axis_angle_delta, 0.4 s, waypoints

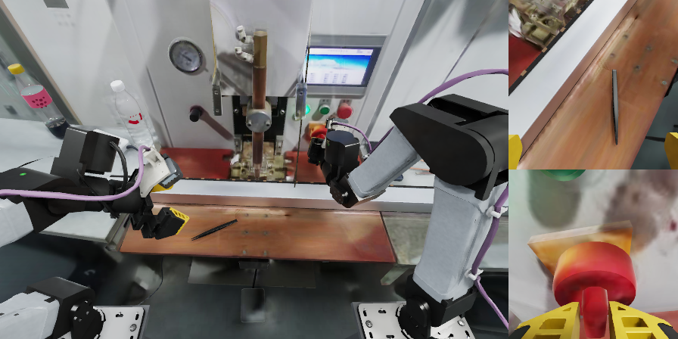R 450 -207 82, 97 -3 -25, -7 -99 -13, 15. L 210 160 131, 36 -63 -68, -87 -50 1, 92. Camera -84 -2 561, 67 -1 -75, -1 -100 0

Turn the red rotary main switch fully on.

right position: -0.1 -0.1 0.0; rotation: 0.97 -0.04 -0.24 43.8; gripper: 0.0
left position: 0.0 0.0 0.0; gripper: 9.3
